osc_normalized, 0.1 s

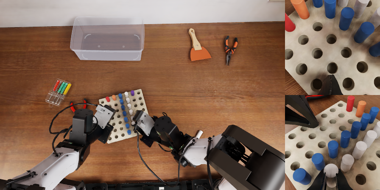R 238 46 47, 44 72 -53, 85 -53 -1, 12. L 260 153 29, 54 -36 -76, -55 -84 1, 0. Camera 68 29 794, 37 -2 -93, -3 -100 1

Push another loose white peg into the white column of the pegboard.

[0.000, 0.002, -0.013, 0.000, 0.000, 0.000, 1.00, 0.000, 0.000, 0.000, 0.000, 0.000, -0.005, 1.00]
